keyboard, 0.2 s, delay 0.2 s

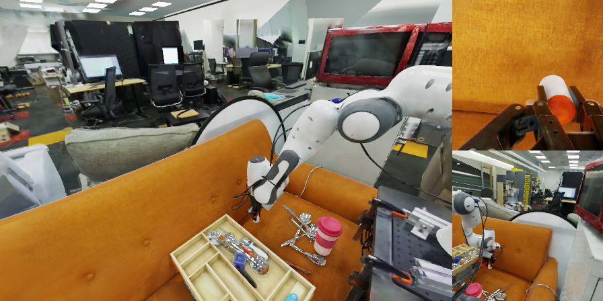R 131 765 646, 3 100 -3, -67 -1 -75, 29. Camera 907, -2 50 87, 100 3 0

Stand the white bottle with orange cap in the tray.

> f1 x29
